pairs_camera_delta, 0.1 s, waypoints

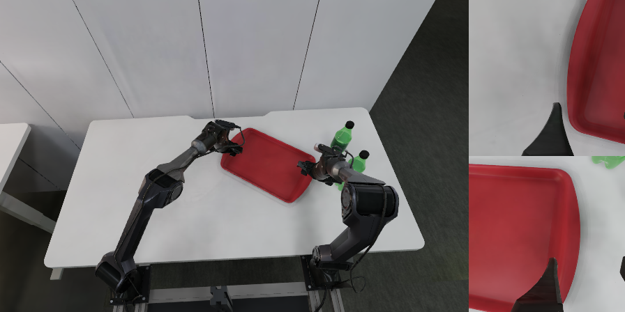R 312 74 1008, 6 22 97, 91 39 -14, 67. L -39 -23 1097, 11 25 96, 96 24 -17, 66. Camera 987, -2 -55 -84

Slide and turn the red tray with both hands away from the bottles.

R: position x=-6 y=-3 z=+14 rotation rx=-8.1 ry=+1.7 rz=+1.3 grip=-1 | L: position x=+1 y=+0 z=-1 rotation rx=+0.4 ry=+0.3 rz=-0.1 grip=-1
